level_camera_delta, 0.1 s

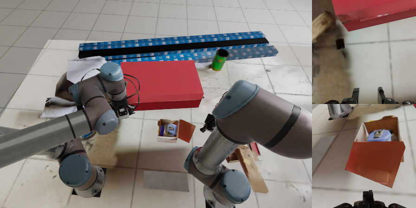R 276 868 433, -69 67 -26, -11 27 96, 1. L -154 747 450, -1 100 0, 99 1 -16, 30. Camera 939, 1 82 57, 100 -2 0

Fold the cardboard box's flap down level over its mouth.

R494505495501501500499 L500500499500500500501
